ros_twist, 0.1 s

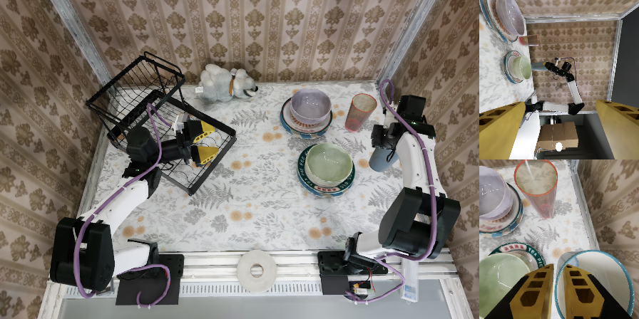R 343 -422 174, 50 -16 -85, -22 -97 5, 10. L 276 97 289, 23 -97 1, 0 1 100, 97. Camera -162 8 948, 50 2 -87, -1 -100 -3

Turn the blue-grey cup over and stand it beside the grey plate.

right_twist: {linear: {x: 0.000, y: 0.000, z: 0.000}, angular: {x: 0.00, y: 0.02, z: 0.02}}
right_gripper: {position: 0.000}
left_twist: {linear: {x: 0.000, y: 0.000, z: 0.000}, angular: {x: 0.00, y: 0.00, z: 0.00}}
left_gripper: {position: 0.097}
